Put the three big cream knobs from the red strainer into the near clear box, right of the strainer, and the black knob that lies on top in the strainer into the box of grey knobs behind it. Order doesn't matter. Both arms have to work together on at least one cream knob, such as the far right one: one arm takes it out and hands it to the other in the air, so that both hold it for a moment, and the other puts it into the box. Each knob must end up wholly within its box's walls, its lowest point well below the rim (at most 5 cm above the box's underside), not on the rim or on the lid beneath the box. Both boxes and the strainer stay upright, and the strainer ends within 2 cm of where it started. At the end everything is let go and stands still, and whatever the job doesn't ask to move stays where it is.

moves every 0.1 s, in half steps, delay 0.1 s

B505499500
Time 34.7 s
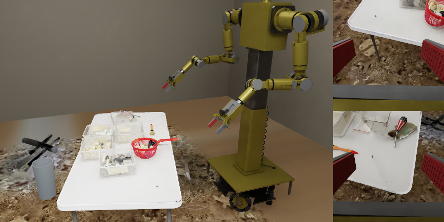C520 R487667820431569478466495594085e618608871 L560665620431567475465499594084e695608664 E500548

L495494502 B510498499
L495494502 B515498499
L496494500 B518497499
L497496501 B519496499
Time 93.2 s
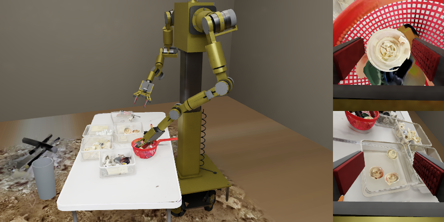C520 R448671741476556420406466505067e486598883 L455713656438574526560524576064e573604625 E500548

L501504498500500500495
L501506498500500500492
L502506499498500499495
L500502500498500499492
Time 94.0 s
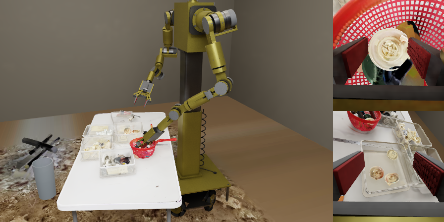C520 R448671741476556420406466505067e485598882 L454713656438574526560524576054e572604626 E500548

L502494501501500498495
L502490501501500498506
L500488500
L500494500
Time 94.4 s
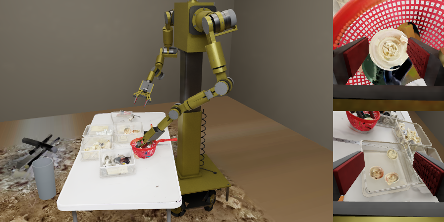C520 R448671741476556420406466505067e485598883 L455712657439575527561523576053e573604625 E500548

hold
L500500500500500500506
hold
L500496500
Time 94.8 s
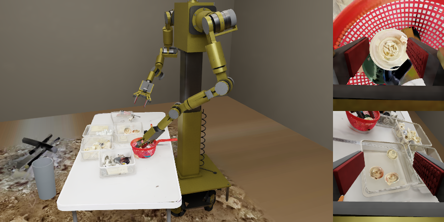C520 R448671741476556420406466505067e485598883 L455712657439575527561523576052e573604625 E500548

L500492500
L500490500
L500488500
L500492500
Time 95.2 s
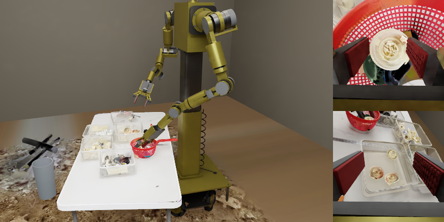C520 R448671741476556420406466505067e485598883 L455710658439575527561522576052e574604625 E500548

hold
hold
hold
L500492500e506500502
L502474501e515498498
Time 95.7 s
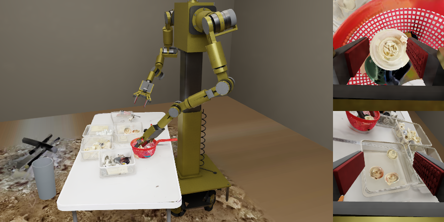C520 R448671741476556420406466505067e486598883 L455709657439575527561523576052e575604624 E500548

L503452503e525494493
L503432503e531492488
L506418500e535488487
L509416498e535488487
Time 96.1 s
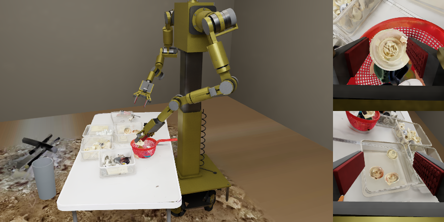C520 R448671741476556420406466505067e486598883 L456695658439575527561522576052e580602623 E500548

L511420497e531488486
L509436497e524490488
L507460498e516494494
L504486499e507498498
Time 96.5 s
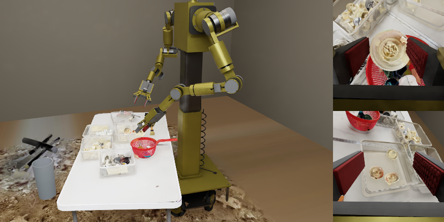C520 R448671741476556420406466505067e486598883 L457682657439575527561522576052e585600620 E500548

hold
hold
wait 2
L494512519501500496500e485510514
L479540571505502485500e441528539
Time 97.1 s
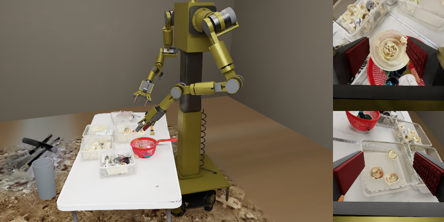C520 R448671741476556420406466505067e486598883 L458683657440576526561522576052e580602623 E500548

L457554638508506473500e383540565
L443540679505512468500e342534582
L434508679498518472500e328514587
L435478648493518481500e348494578
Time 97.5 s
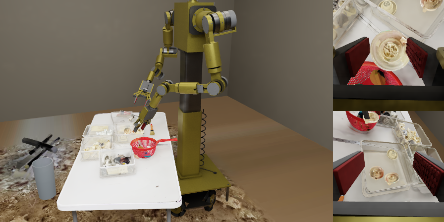C520 R448671741476556420406467505067e486598883 L449692691461586532570505571048e558607635 E500548

L456474593492514491493e400486550
L479484537496506499495e463492520
L494496507500502500495
hold
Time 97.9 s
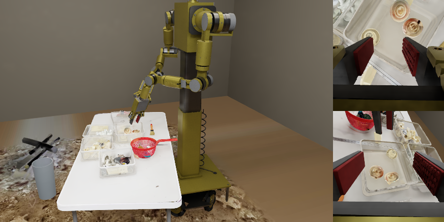C520 R448671742475556421406467506067e487598883 L443689704467589532575504566041e541606644 E500548

hold
hold
hold
hold
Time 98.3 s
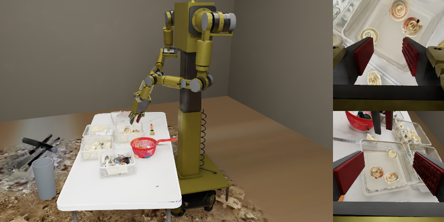C520 R448671742475556421406467506067e487598883 L443689704467589532575504566041e541606644 E500548

hold
B500500494
B500500488
B500500483
B500500483
B500500479
B500500479
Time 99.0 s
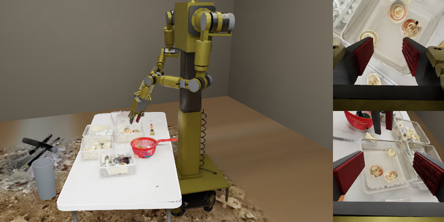C520 R448671744473556421406467508067e490598884 L442689706468589533577504564041e539606644 E500548

B500500479
B500500479
B500500478
B500500478
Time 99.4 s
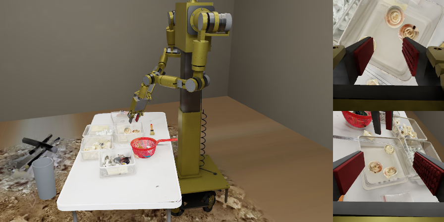C520 R448671748470556422407467512067e495598886 L440689710469589534579504561041e534606644 E500548

B500500478
B500500478
B500500479
B500500479
